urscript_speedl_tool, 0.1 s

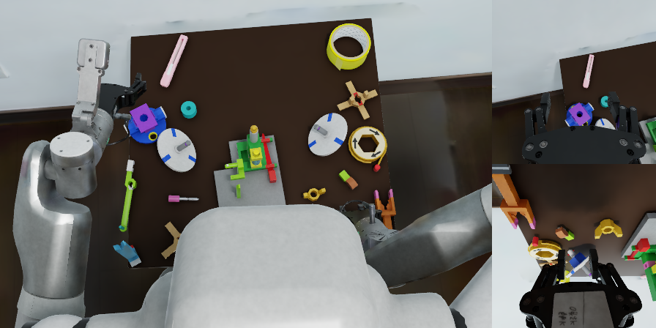R 210 1188 252, -5 88 46, -99 0 -10, 29. L -228 987 447, 6 59 81, 100 2 -9, 70. Camera 1291, 0 96 28, 100 0 0

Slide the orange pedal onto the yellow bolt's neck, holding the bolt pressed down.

speedl(in_tool([0.076, -0.110, 0.026, -0.03, -0.08, 0.04]), a=5) # right
rq_move(147) # right
speedl(in_tool([0.000, 0.000, 0.000, 0.00, 0.00, 0.00]), a=5) # left
rq_move(0) # left
